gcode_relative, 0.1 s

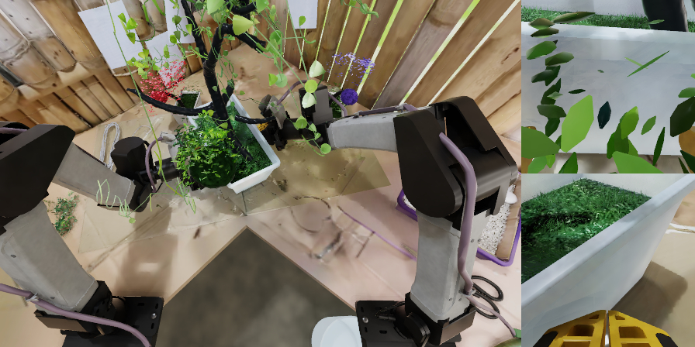R 457 10 77, 24 88 -40, 96 -29 -7, 0. L 377 152 61, 49 -85 -21, -85 -51 8, 94. Camera 54 -6 566, 48 1 -88, 1 -100 -1

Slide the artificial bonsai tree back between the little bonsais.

T1 G91 G1 X-6.8 Y-3.9 Z3.1 A0.2 B0.1 C-0.3 S0.0
T2 G91 G1 X1.3 Y-4.9 Z-0.2 A0.0 B0.0 C1.7 S94.0
